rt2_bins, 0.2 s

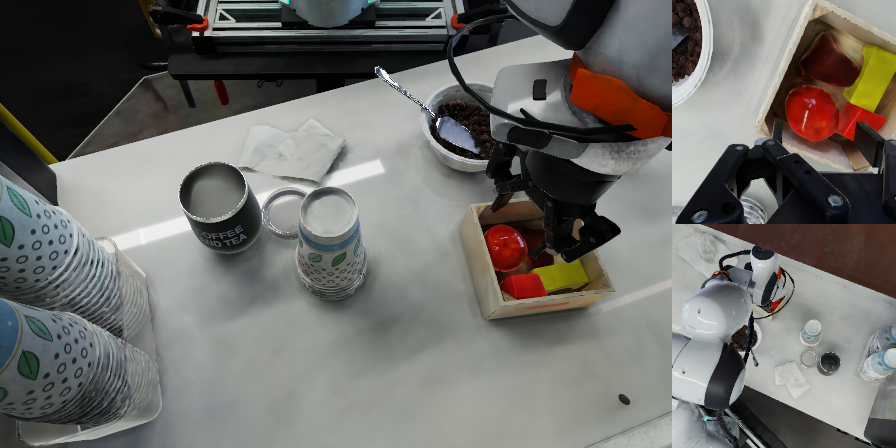R 520 225 88, 0 -1 -100, 86 51 -1, 62. Camera 745 21 532, -46 -1 -89, 0 100 -2

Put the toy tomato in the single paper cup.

0 128 128 127 128 128 129 65
